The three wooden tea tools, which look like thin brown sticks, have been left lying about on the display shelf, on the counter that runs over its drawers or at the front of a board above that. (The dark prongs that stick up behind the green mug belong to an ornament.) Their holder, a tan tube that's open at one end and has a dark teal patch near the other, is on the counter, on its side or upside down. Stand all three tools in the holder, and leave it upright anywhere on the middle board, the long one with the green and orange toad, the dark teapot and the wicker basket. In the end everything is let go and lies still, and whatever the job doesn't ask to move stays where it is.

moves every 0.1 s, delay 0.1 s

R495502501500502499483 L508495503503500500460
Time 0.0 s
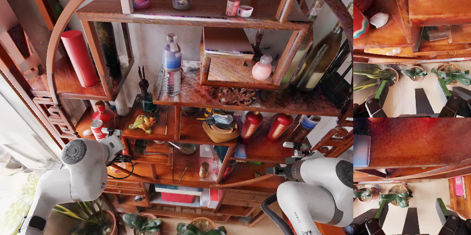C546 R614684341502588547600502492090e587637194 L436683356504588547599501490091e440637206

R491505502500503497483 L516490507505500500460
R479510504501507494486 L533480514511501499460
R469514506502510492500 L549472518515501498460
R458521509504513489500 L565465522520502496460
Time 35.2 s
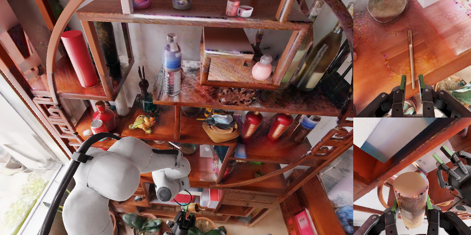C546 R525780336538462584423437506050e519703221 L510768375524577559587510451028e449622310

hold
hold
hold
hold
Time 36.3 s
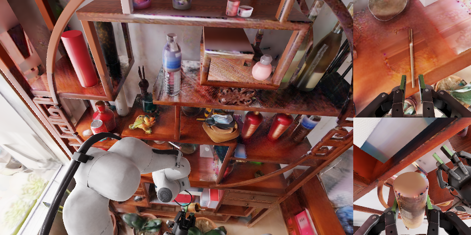C546 R525780336538462584423437506050e519703221 L510770374522577560588511453028e450623310

L500521507499499503500
L501517507
L501514507
L501512507
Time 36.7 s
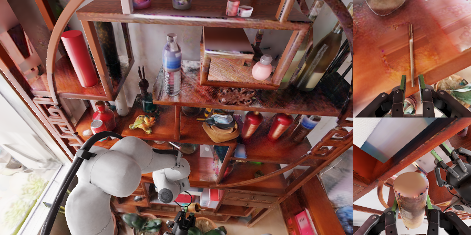C546 R525780336538462584423437506050e519703221 L510773374522578559588511454028e450624313

L501510507
L501510507
L501510507
L501510506500500502472
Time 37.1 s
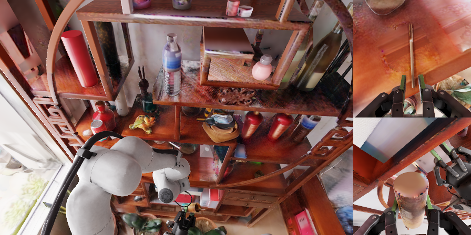C546 R525780336538462584423437506050e519703221 L510774375521578559588512454028e450625314

L501508503500500501472
L501505502500500500476
L499503500500500500485
L498502499500500500495
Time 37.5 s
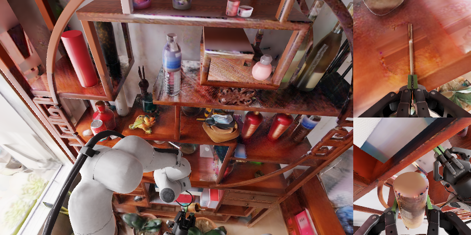C546 R525780336538462584423437506050e519703221 L511775376520578559588513454005e450627316

L498502499
L498502499
L498502499
L498502499
L498502499
L502497495500497499496
L506493492500494498496
L514491487500489497496
L520488482500486496496
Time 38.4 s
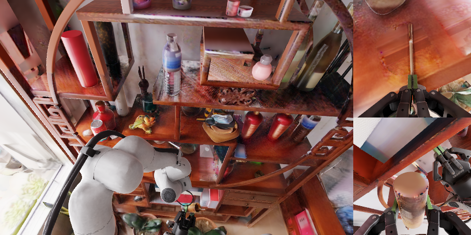C546 R525780336538462584423437506050e519703221 L511775376518578560590512457005e451627316

L526486477499484495496
L528484475499482494496
L528481475499480494496
L527479476499479494496
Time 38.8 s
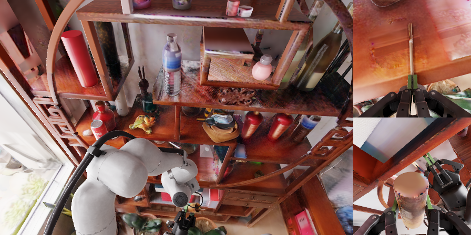C546 R525780336538462584423437506050e519703221 L520775369510580559597506476005e456626314

L527476476498478493496
L528474477497478493496
L528472479496477492496
L529471480496477492496
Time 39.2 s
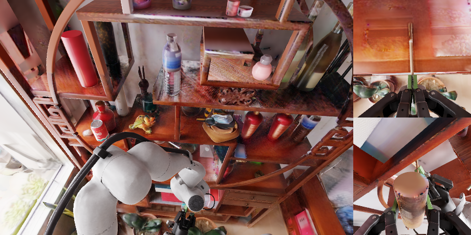C546 R525780336538462584423437506050e519703221 L527772361501583555600501496005e460625311

L529470480494477493496
L529470480493478493496
L529468479492479493496
L528468479491479494496
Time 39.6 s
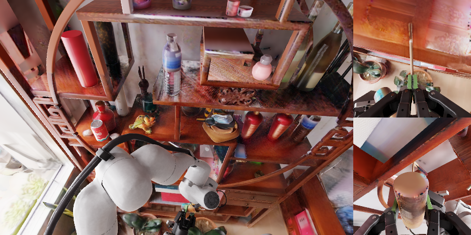C546 R525780336538462584423437506050e519703221 L536768353494589545598495521005e462624308

L526466478489479494496
L525464478488479494496
L524462477486478493496
L522460477485478493496
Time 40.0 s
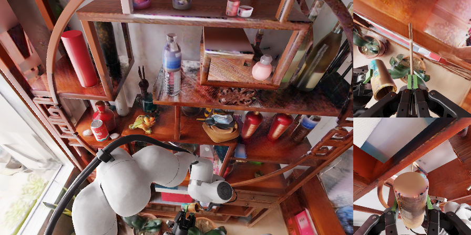C546 R525780336538462584423437506050e519703221 L545761343491596525588496547005e462623305

L521458475483477492496
L520456473481477492496
L518455471480477493496e489487478
L516455470479477493496e489487477
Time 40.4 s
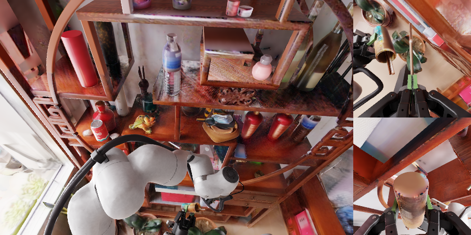C546 R525780336538462584423437506050e519703221 L552752333495600502576502565005e459621304

L511460472481480494496
L506464475484482495496
L499475484489486497496
L493484490492489499496
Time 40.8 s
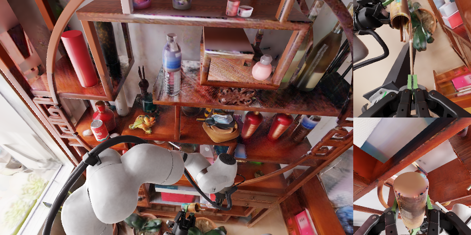C546 R525780336538462584423437506050e519703221 L557741322506597475560516579005e456619301

L490491497497494500496
L490496500501497501496
L490497502503499502496
L492498502504500503496
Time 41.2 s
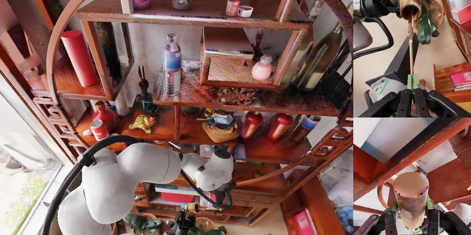C546 R525780336538462584423437506050e519703221 L557740321509595470556520580005e454619301

L492497503504500502496
L492497503504500502496
L492497504504500502496
L493498504504499502496
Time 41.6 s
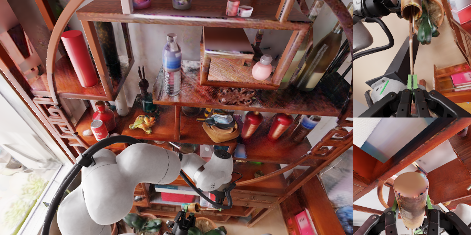C546 R525780336538462584423437506050e519703221 L556739321508595471556520581005e454618300

L495499503503500502496
L498500501
hold
hold
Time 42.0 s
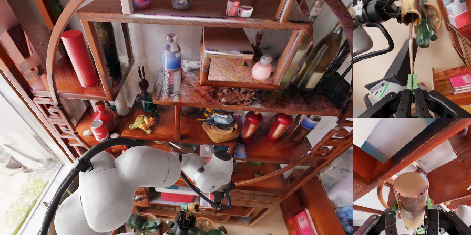C546 R525780336538462584423437506050e519703221 L554739322507596474556518581005e454617297

L502500499
L502500499
L502500499
L502500499
L502500499
L502500499
L502500499
L502500499
L502500499
L502500500
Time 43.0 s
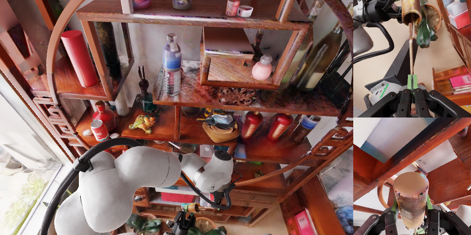C546 R525780336538462584423437506050e519703221 L555739321507596474556518581005e454617297

L502499501
L502499501
L501499501
hold
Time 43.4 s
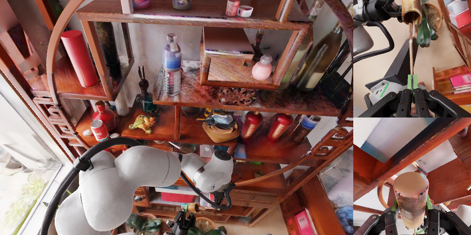C546 R525780336538462584423437506050e519703221 L555739321507596473556518581005e454617297

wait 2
L495504503
L491508505
L487513507
L483517507
L478525508
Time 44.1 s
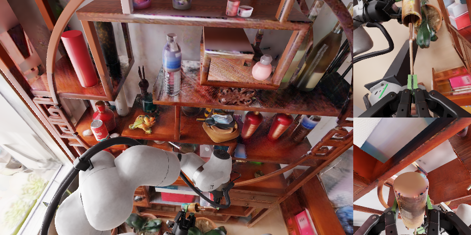C546 R525780336538462584423437506050e519703221 L553740323506596473554520582005e454617298

L474532510
L472537512502502498496
L471540512501502498496
L471540510501502497496
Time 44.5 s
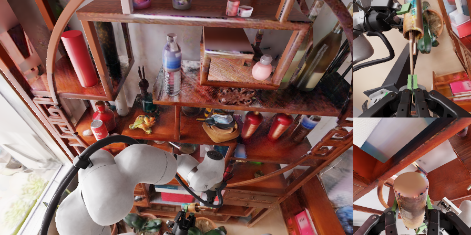C546 R525780336538462584423437506050e519703221 L546748325505596473553520582005e453618300

L473539509501502497496e495508517
L478533507501503497496
L483527505502503498496
L491517502502503498496
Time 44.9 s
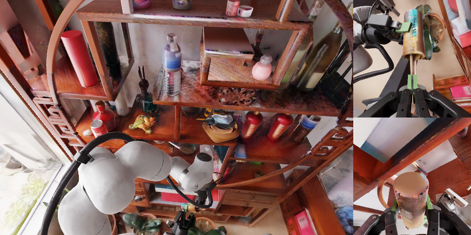C546 R525780336538461584423437506050e519703221 L537759329506596471553521582005e451620306

L497510501503503498496
L499505500503503498496
L500504500503503498496
L499504501503503498496
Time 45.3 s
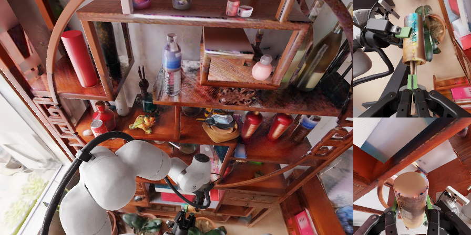C546 R525780336538461584423437506050e519703221 L537760329506596471553521582005e451621307

L499504501503503498496
L498503501502502498496
L498502500
L498501501
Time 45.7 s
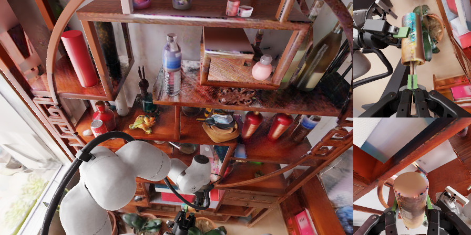C546 R525780336538461584423437506050e519703221 L537761329507596473555519581005e451621307

L498500501
L498499502
L498499502
L498499501
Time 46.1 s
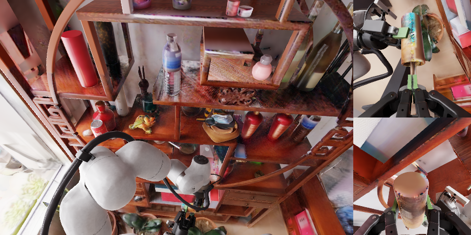C546 R525780336538461584423437506050e519703221 L537761329507596473555519581005e451621307

hold
hold
hold
hold
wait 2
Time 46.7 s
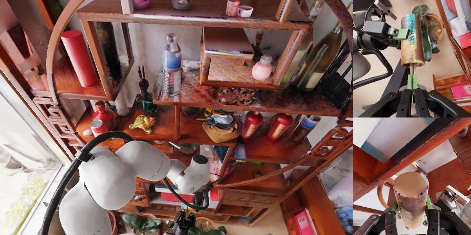C546 R525780336538461584423437506050e519703221 L536761329507596473555518581005e451621307

hold
hold
hold
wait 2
L501500500500500500524
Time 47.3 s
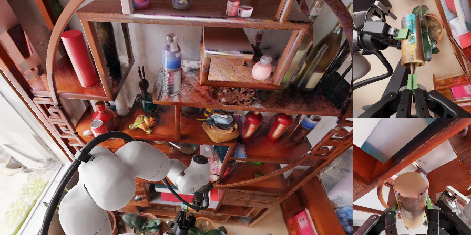C546 R525780336538461584423437506050e519703221 L536761329507596473555518581005e451621307

L501500500500500500524
L502493500500500501521
L503487501500500501512
L498474501501498505500
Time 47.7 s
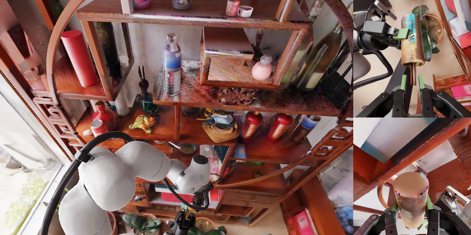C546 R525780336538461584423437506050e519703221 L537761329507596474556518581027e451621306

L492464502501496509500
L472463501502491515500
L454466499503488519500
L437475497502485519500
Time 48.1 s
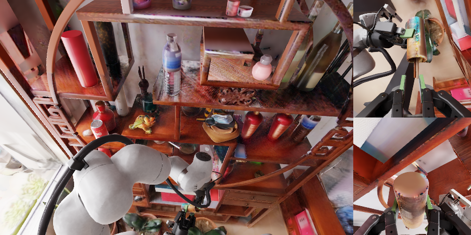C546 R525780336538461584423437506050e519703221 L533753329502596474551522583028e452617297

L426483495502484518500
R500494502499499500490 L418490494502485515500
R499488504499498499490 L414492494501485511500e528501410
R499473509498496497490 L414492495500485505500e518505423
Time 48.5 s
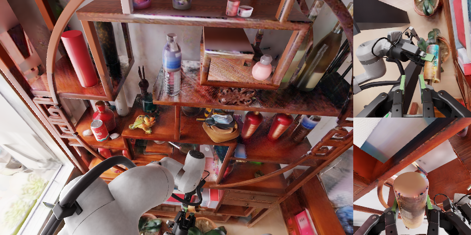C546 R524779336538461584423437506050e519702221 L510750328489595472530530591028e460613271

R499459513498494495490 L417491493499485500500
R499441518496492493490 L423495493499485496500
R500430521494490492490 L428498492499486493500
R502421522492490491490 L441502494500488491500
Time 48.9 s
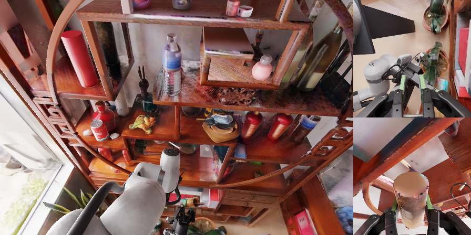C546 R522768341530457585419442499050e520698219 L486749328492595470516531594028e463614257

R506418521491491490490e522433469 L451505496501489489500
R509418518491493489490e526434470 L467505499502491490500
R511419516491494488490 L477505503503493491500
R511421514492496487490 L490503503502496494500
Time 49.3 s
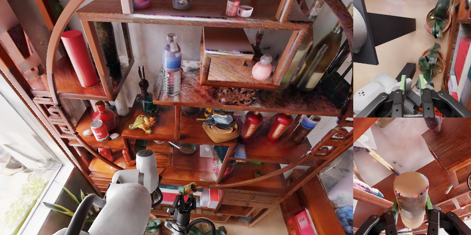C546 R518739350514456589413452490050e525681212 L468751327504595470506530595028e462614252

R512423513492497487490 L499501503501498495500
R514426512492499487490e535439483 L504499503501500496500
R514429511491499487490e539441484 L506499503501500496500
R514432508491500487490 L506499502501500497500
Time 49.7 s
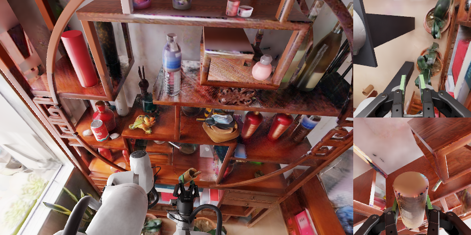C546 R517716355505455589409462486050e531669207 L467751328505596471505529596028e462614252

R514435505492500487490 L506499502500500497500
R515440503492501487490 L505499501
R515445503492502487490 L504499501
R515448503492502487490 L504499501
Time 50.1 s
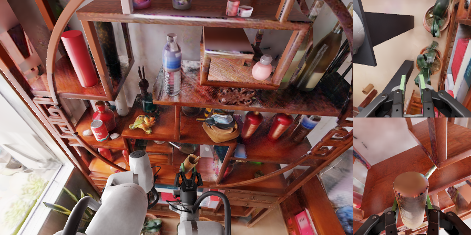C546 R516688358497456590404475485050e544655201 L467751328507596471505528596028e462614252

R514449503492502487490 L503500500
R514447502492501487490 L503500500
R514445502492501487490e541487484 L503500500
R514447501492501487490e536492485 L503500500
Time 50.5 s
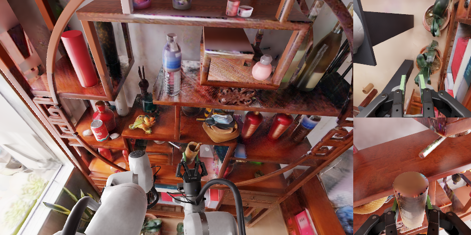C546 R517666359493459591402486486050e555647198 L467751328508596472506528596028e462614252

R513448501493501487490 L502500500
R509456499494501489490 Le504501500
R507463499494500490490 Le505501500
R505477499495500492490
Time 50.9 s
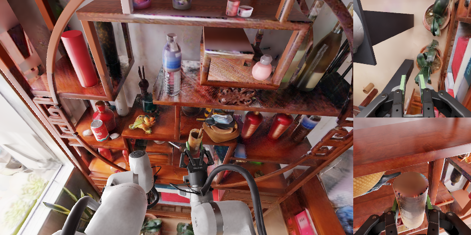C546 R520650359490463592401494487050e563644195 L468751328508595471506528596028e462614253

R505487500495500494490
R504499500495501496490
R504507499495501497490
R504510499495500497490
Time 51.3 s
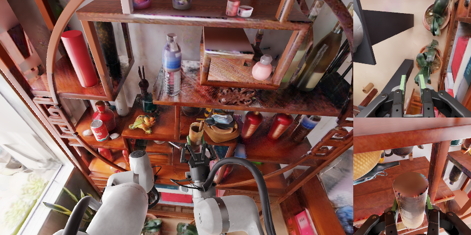C546 R520642359488464592401499487050e564644195 L468751328508595471506528596028e462614253

R505511500495500498490
R505511500495500498490
R505512500495500498490
R505510499496500499490
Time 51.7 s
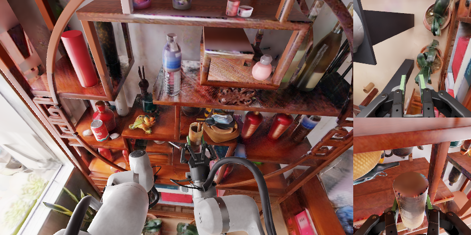C546 R520643359488465593401500487050e564644195 L468751328508595471506529596028e463614253

R504507499
R503504499
R503503499
R502502499
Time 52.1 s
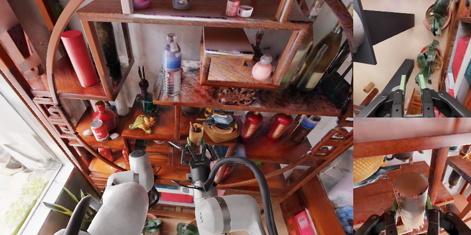C546 R520645360488468594401500487050e565644194 L468751328508595471506529596028e463614253

R502501499
hold
hold
hold
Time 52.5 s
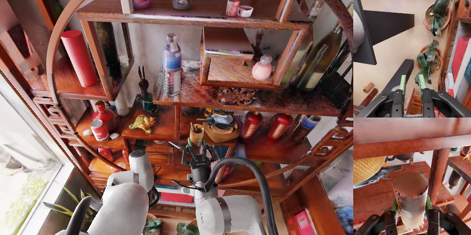C546 R521645359488468594401500487050e565644194 L468751328508595471506529596028e463614253

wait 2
R499500510
R498500520
R496500534
R495501546
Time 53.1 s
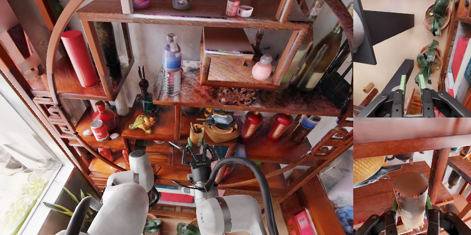C546 R521645360487468594401501487050e564643195 L468751328508595471506529596028e463614253

R491503554
R487505558
R486509552
R486513544
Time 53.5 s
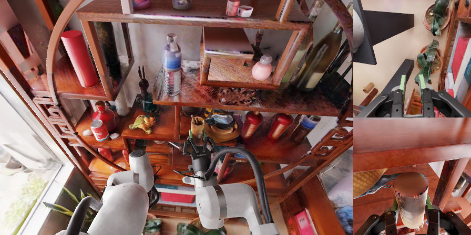C546 R522645371488467594401502488050e560637204 L468751328508595471506529596028e463614253

R487514531
R489513520
R490511513
R491509509
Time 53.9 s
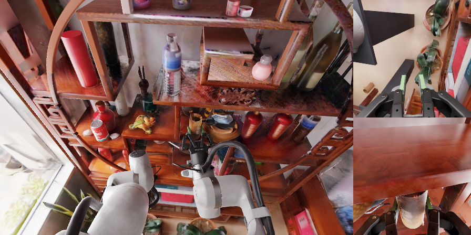C546 R521649378488469594401501488050e557631213 L468751328508595471506529596028e463614253

R493506508
R494504508
R495504508
R496504508
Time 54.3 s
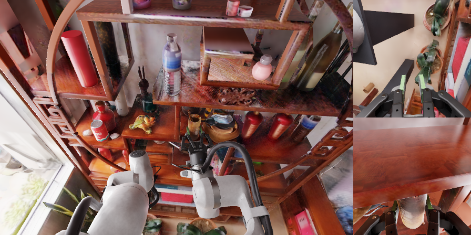C546 R520650378488468594401501487050e557631214 L468751328508595471506529596028e463614253

R496504508
R496504508
R496504508
R497504507
R498504505
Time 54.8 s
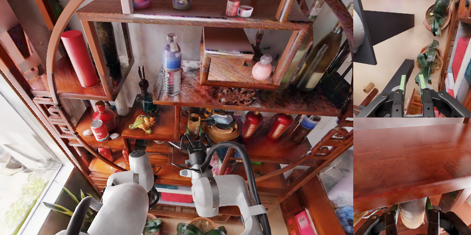C546 R520650379488467593401501487050e556631215 L468751328508595471506529596028e463614253

R499504503
R499504501
R500504500
R500504499
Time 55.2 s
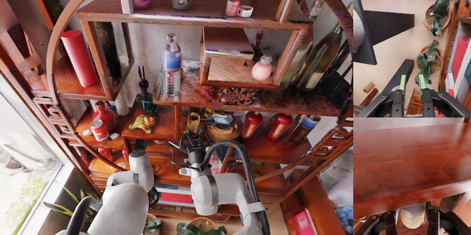C546 R519650381488467594401499487050e556630216 L468751328508595471506529596028e463614253

R500504499
R500504499
R500504499499501499515
R500503499499501499515
R500503499499501499515
